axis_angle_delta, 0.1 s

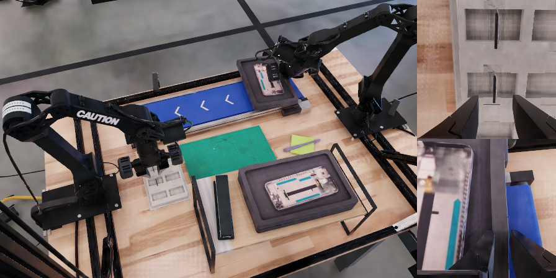R 239 -276 84, 57 -8 -82, -11 -99 2, 11. L -1 276 53, 0 0 -100, -1 -100 0, 23. Camera -526 279 894, 57 -19 -80, -32 -95 0

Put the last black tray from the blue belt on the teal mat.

right position: 0.1 0.1 1.7; rotation: 0.62 -0.71 -0.34 0.5; gripper: 0.0
left position: 0.0 0.0 0.0; rotation: 0.29 0.67 0.68 0.2; gripper: 2.3
